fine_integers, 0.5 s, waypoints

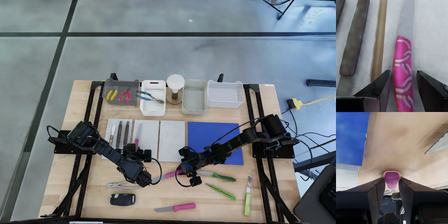R -137 -29 11, -24 67 -70, -94 -34 0, 21. L -26 199 19, 71 0 -70, -1 -100 -1, 28. Camera -290 25 1024, 43 1 -90, 2 -100 0
-13658,-2863,1072,-20857,14646,8717,2114,-2632,19889,1875,-28933,155,-12074,2799

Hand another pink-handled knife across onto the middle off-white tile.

-13588,-3057,3511,-20866,14682,8684,8,-3899,17893,6445,-29483,2882,-12173,4674
